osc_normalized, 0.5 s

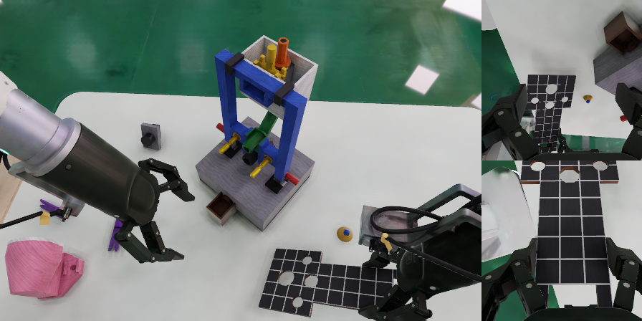R 291 -190 128, -15 33 -93, 91 -32 -26, 72. L 374 103 180, -10 -43 -90, 99 -6 -8, 93. Camera 238 -3 651, 49 4 -87, 2 -100 -3

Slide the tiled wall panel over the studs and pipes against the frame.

[-0.034, 0.441, 0.061, 0.069, -0.031, 0.298, -0.25, 0.000, 0.000, 0.000, 0.000, 0.000, 0.000, -0.96]
